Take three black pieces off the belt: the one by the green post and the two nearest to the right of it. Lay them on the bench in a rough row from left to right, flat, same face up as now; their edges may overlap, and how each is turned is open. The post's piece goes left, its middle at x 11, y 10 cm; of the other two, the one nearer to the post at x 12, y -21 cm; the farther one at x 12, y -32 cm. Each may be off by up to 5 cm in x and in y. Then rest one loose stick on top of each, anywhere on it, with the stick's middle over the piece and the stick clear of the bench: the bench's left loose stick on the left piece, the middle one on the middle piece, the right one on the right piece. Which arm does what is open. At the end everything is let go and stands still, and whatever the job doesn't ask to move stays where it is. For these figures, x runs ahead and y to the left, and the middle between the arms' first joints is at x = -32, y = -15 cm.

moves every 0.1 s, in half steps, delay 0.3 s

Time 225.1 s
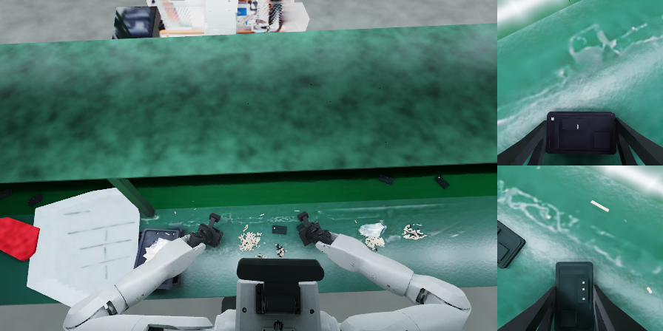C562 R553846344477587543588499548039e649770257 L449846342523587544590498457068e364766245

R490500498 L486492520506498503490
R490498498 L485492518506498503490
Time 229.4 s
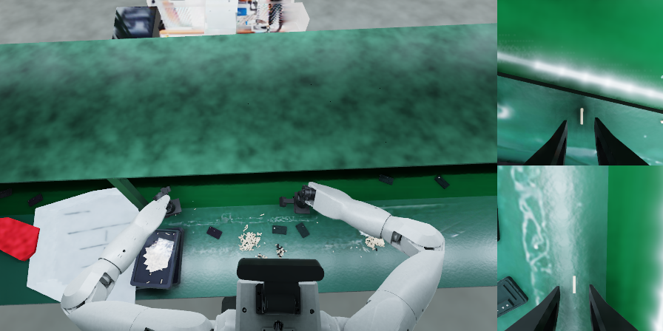C562 R547844368485599501501499600030e633752303 L397844366496599514596499529028e362758262

hold
R503510496 L502512498
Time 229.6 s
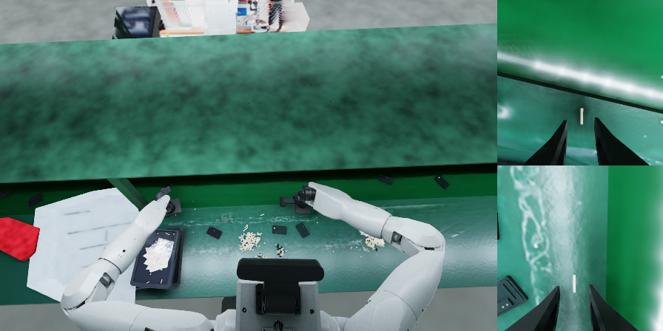C562 R547844368485599501501499600030e633752303 L397844366496599514596499529028e362758262

R507522495 L505522495500502500500
R505522493 L505524493
R505520495e499530484 L505520493e497488508
R502512500500498500490e497530483 L500514498500502500492e494484511
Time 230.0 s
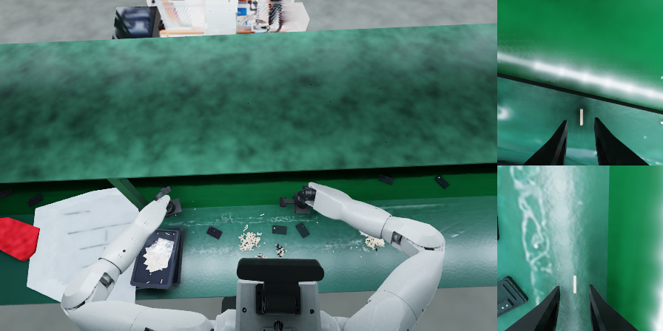C562 R547845368485599501501499600030e633752303 L397845366496599515596499528028e363758262

R501516496500500500490 L497508504502500500492
R502518490498500500494 L499510504502498500495
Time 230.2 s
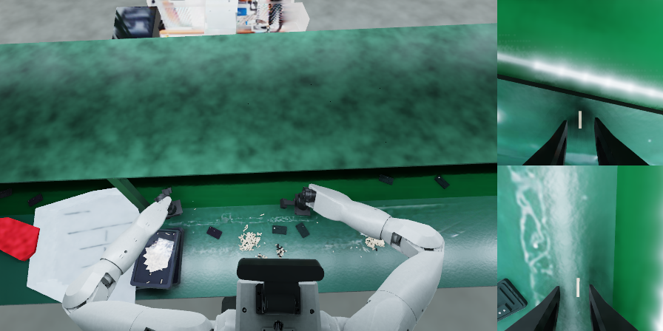C562 R548847367486599501501499600030e633754302 L398848365496599514596500528028e363758262

R498512500 L502514502
R500512498 L502514502
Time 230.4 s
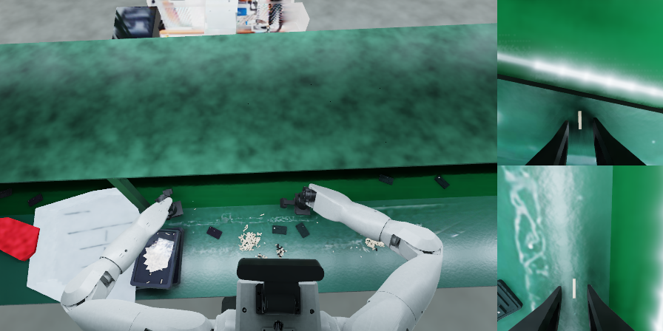C562 R548847368485599502501498600027e633756301 L398848365496599514596500527025e362757263

R502510498 L504514503e501496508
R502512498 L502514502e501494508
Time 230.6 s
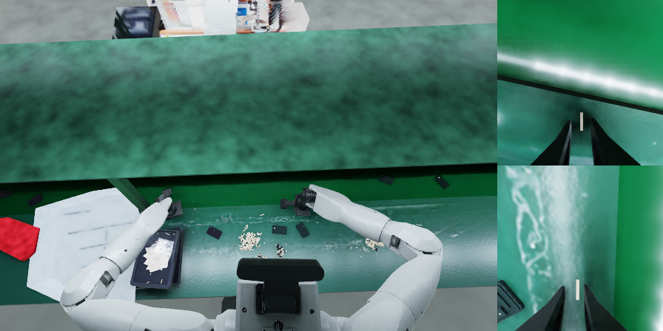C562 R548848367485599501502499600020e633757300 L398848365496599514596500527020e362757263

R502510498 L502512502
R502510498 L502512500
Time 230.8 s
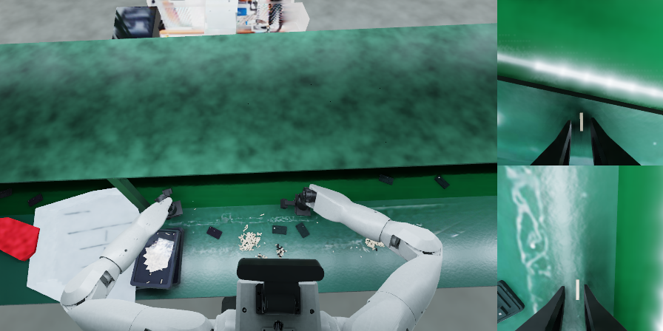C562 R548848367485599500502500600020e633757300 L398848365496599514596500527020e362757263

R502510498 L502514500
R502510498 L504514501
